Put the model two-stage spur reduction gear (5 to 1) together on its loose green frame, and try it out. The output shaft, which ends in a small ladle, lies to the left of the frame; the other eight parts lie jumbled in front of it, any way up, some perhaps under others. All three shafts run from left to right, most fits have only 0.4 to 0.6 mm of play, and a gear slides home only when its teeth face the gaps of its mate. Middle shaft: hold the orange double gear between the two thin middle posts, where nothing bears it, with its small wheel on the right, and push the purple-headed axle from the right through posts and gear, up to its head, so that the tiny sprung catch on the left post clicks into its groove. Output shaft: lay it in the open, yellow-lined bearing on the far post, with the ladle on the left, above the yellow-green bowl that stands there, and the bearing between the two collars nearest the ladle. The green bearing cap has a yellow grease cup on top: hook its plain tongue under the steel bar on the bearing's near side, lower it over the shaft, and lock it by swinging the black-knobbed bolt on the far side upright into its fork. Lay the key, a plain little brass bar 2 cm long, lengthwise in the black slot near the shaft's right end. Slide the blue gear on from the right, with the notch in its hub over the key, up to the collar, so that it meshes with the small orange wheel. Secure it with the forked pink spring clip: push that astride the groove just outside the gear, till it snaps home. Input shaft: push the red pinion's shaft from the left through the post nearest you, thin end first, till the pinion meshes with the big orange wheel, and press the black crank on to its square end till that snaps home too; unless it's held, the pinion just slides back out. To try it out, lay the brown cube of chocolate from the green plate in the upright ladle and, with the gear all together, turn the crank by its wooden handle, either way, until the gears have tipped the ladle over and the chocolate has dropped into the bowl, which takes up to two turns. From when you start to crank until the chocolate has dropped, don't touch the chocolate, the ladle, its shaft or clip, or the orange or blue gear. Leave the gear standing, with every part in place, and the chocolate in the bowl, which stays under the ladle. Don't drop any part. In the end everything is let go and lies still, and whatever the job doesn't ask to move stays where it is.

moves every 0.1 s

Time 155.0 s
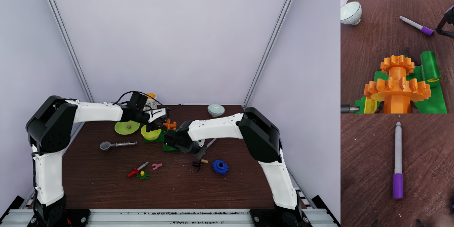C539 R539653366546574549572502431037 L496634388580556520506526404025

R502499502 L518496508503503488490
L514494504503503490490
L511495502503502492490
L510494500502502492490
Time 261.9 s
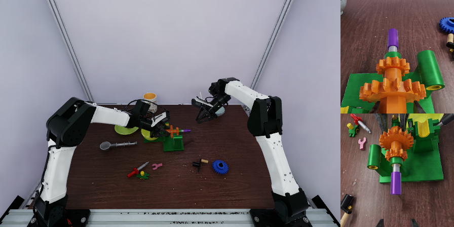C539 R535633395432569475490525596027 L500644386587549506506500400033

hold
R489497522510505508500
R479496545520511516500
R477497547524516526500
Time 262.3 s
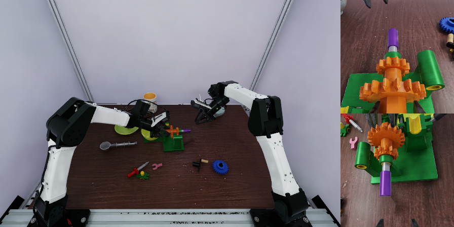C539 R534639398429568481494522597027 L500644386587549506506500400033

R476488545529519534500
R482479526528517539500
R486474514528514542500
R493478497525510541500
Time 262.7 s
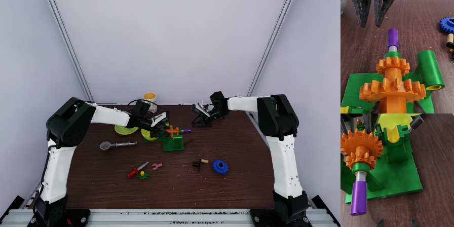C539 R530645401416554500506510599027 L500644386587549506506500400033

R500483482521507539500
R502485473518504534500
R503484469515502530500
R499478474514500524500
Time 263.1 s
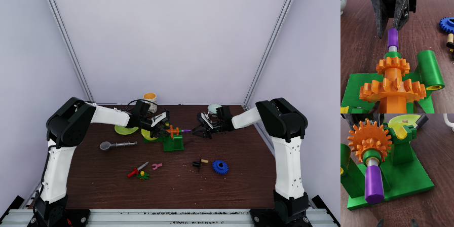C539 R531652392407536508513510599027 L500644386587549506506500400033

R495473483514499518500
R491466497514498513474
R490464506514498510474
R492468505512497507486
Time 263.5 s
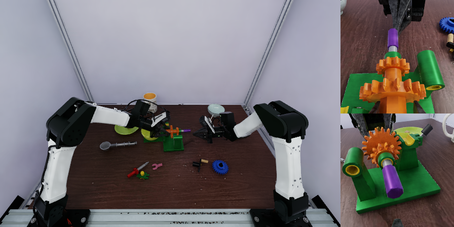C539 R531651390404527512514507599000 L500644386587549506506500400033

R493474502509497506500
R494477501508497505500
R495478501508497504500
R495479501508497504500
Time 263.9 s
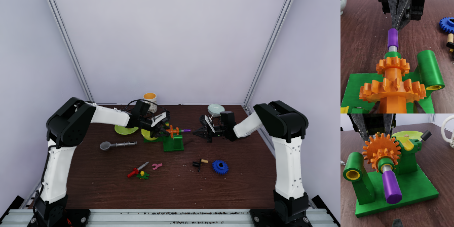C539 R530649390404525512513505599000 L500644386587549506506500400033

R495480500507497503500
R495482501507498503500
R497486501505498502500
R498492502503499501500
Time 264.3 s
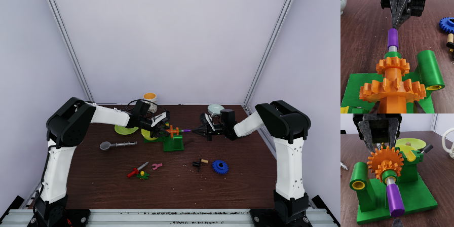C539 R529645390403522510511500599000 L500644386587549506506500400033

R500498502
R500500502
R500500502
R501501502
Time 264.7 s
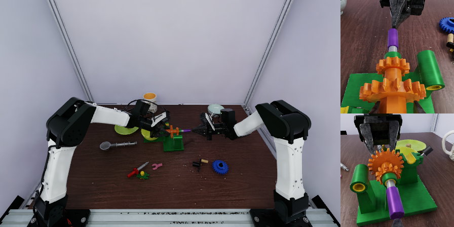C539 R529644390403522510510500599000 L500644386587549506506500400033

R501502501
R501502501
R501503500
R501503500
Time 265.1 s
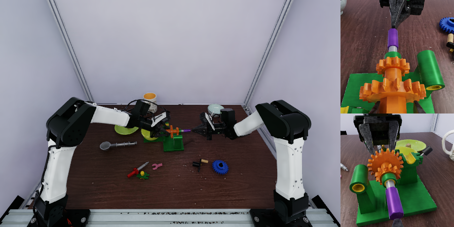C539 R529644390403522510510500599000 L500644386587549506506500400033

R501502500
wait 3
R499501501
R498501502501501500500
R496501501
R495501501
R494501501
R494502501
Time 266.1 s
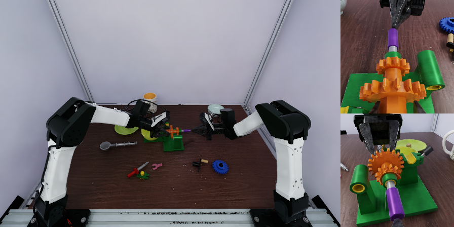C539 R528644390403522510510500599000 L500644386587549506506500400033

R495502501
R495502502
R493502502
R492502501
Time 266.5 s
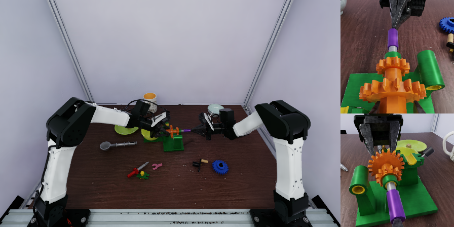C539 R528644390403522510510499599000 L500644386587549506506500400033

R490502501
R489502501
R487502501
R486502500
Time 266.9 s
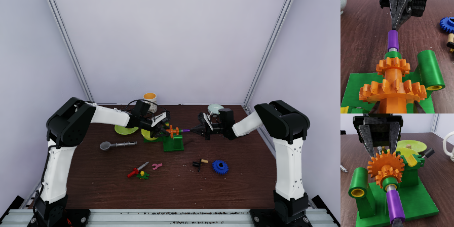C539 R527644390403522511511499599000 L500644386587549506507500400033

R487503500
R486503500
R485503500
R486504500
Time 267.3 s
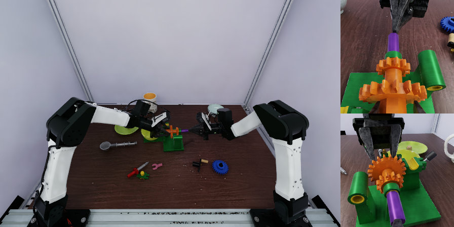C539 R524643390403522511511498599000 L500645387587550506507500400033

R490506500
R492506499499500501500
R496506499
R500507499
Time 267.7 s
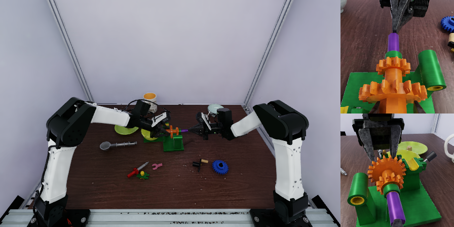C539 R524643390403522511511499599000 L500645387586550506507500400033

R506507500
R512507500
R516507501
R517507500
R516508500
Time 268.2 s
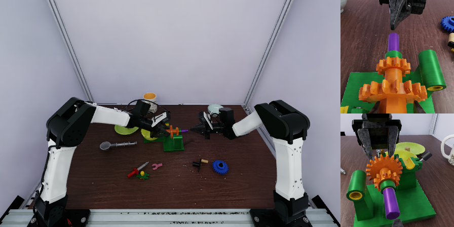C539 R527642391403521511511497599000 L500645387586550506508500400033

R512508497498500500500
R507509495
R504508495
R503508495
R503508495
R503508495
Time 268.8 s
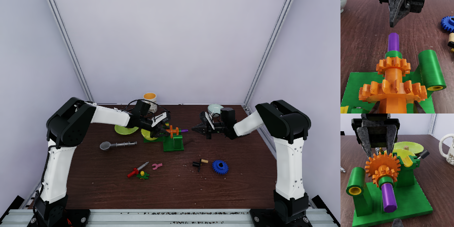C539 R529643391403521511511498599000 L500645387586550506508500400033

R503507495
R503505497
R502503499
R501502500
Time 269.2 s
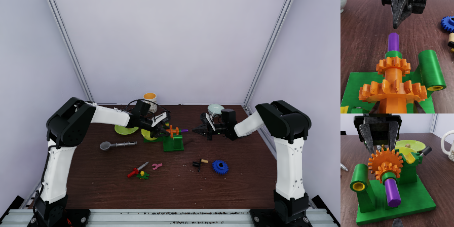C539 R530644390403521511511499599000 L500645387586550506508500400033

hold
hold
R500502500
R500502500
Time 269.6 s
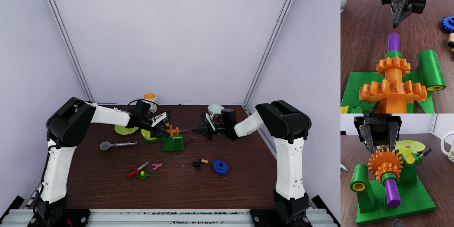C539 R530644390403521511511499599000 L500645387586550506508500400033

R500502500
R500502500
R500502500
hold
hold
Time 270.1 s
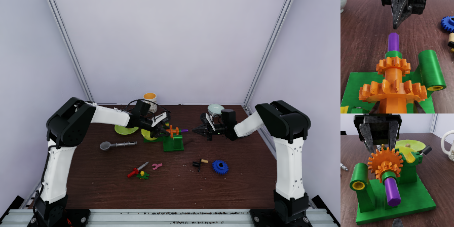C539 R530644390403521511511499599000 L500645387586550506508500400033

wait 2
R497500500
R495499501
R493500500
R492500500
R492499501
R492499500
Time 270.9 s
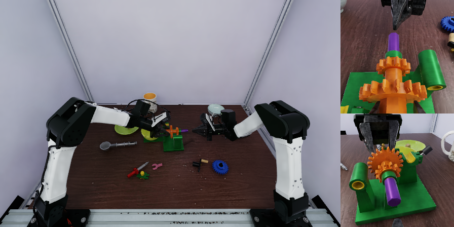C539 R529645390403521511511499599000 L500645387586550506507500400033

R491499501
R492499501
R491499502
R490499502
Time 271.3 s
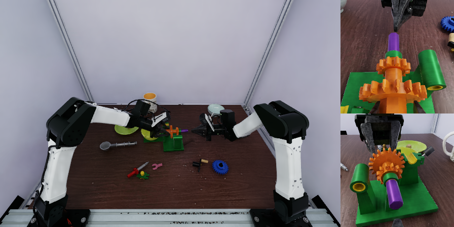C539 R528645390403521510510498599000 L500645387586550506507500400033

R489499502
R488499502
R488498503
R488497504
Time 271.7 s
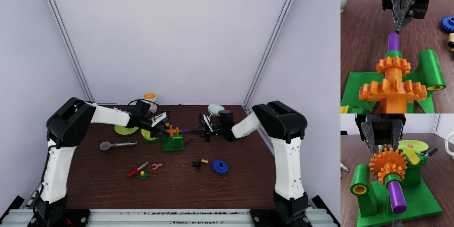C539 R526645389403521510510499600000 L500645387586550506507500400033

R488496504
R488496505
R488495505
R487495505
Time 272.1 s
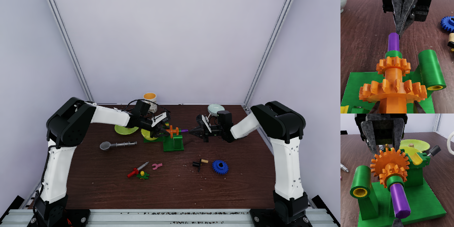C539 R525646388403521510510500600000 L500645387586550506507500400033

R488494505
R488494506
R488494505
R489493504
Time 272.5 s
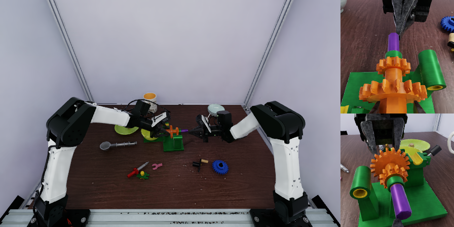C539 R524646388403521510510501599000 L500645387586550506507500400033

R494494504
R499494504502500500500
R504494504
R510494506
R513494506
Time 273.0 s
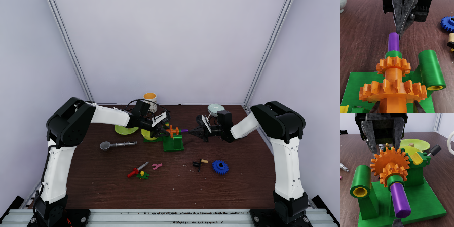C539 R525646389403522510510500599000 L500645387586550506507500400033

R515494506500501500500
R512493504
R507492502
R503491500
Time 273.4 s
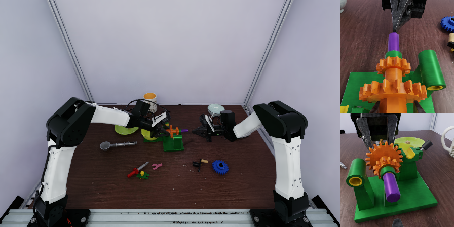C539 R529647390403522511512501599000 L500645387586550506507500400033

R501491499
R500490500
R500490500
R500490501
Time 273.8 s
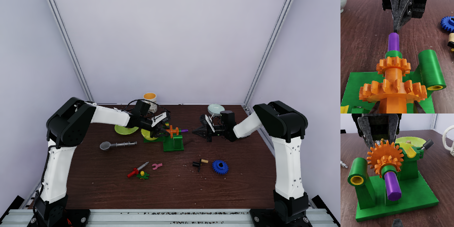C539 R530647390403522510511501599000 L500645387586550506507500400033

R500490501
R500490501
R499490501
R499491502
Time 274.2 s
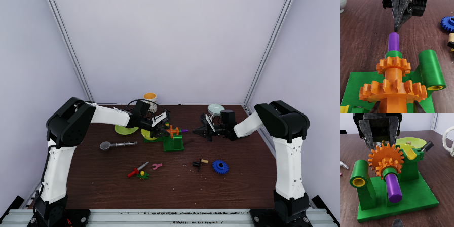C539 R530645390403522510511501599000 L500645387586550506507500400033

R499495502
hold
hold
hold
R497500502501501500500
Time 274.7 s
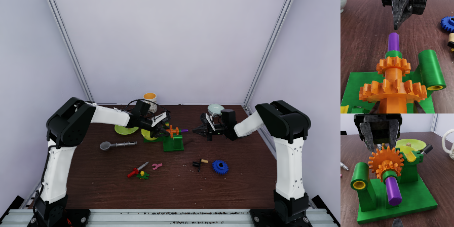C539 R530645390403522510511500599000 L500645387586550506507500400033

R496500502
R494501501
R493501501
R493501502
R492501501
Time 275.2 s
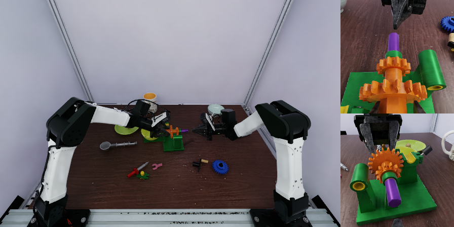C539 R529644390403521511511499599000 L500645387586550506507500400033

R492501502
R493501502
R492502502
R491502502
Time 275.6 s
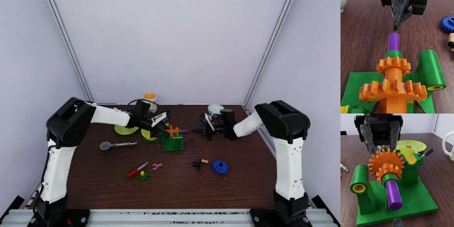C539 R528644390403521510511499599000 L500645387586550506507500400033

R490502502
R489502502
R489503502
R489504503
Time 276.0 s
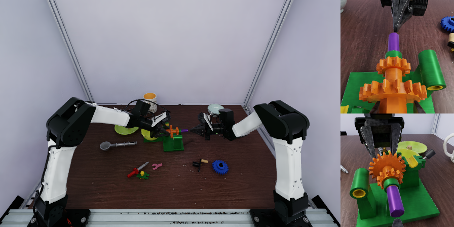C539 R526643390403521510510499599000 L500645387586550506507500400033

R490504502
R490505502
R490506502
R489506502
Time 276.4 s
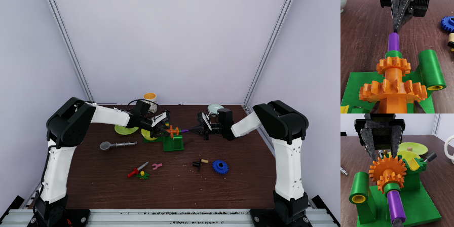C539 R524643390403521510510498599000 L500645387586550506507500400033

R489507502
R489507502
R488507502
R487507501
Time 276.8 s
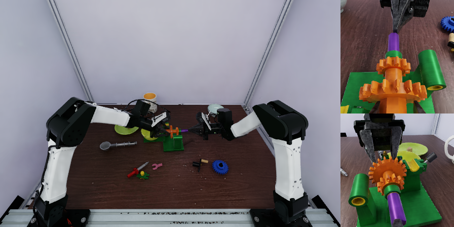C539 R524643390403521510510499599000 L500645387586550506507500400033

R486507500
R485507500
R488508500500500500500
R490508499
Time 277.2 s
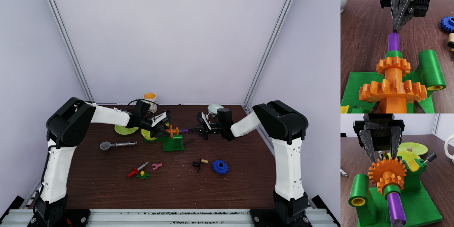C539 R524643390403521510511500599000 L500645387586550506507500400033

R496508499
R502508500
R507508501
R513509502
R515509501
R516509501
R513509499
